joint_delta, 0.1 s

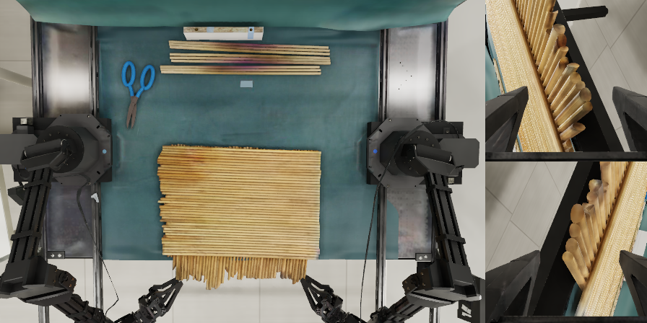R joints 76 55 -17 -57 90 42, -397 -198 16, 51 75 -42, 23 35 91, 60. L joints -76 56 -19 58 89 -43, -400 184 18, 50 -75 -42, -26 33 -91, 61. Camera -1 0 850, -3 -1 -100, 1 -100 1

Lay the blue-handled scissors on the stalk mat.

R507488500509495503501 L493491493492503499501
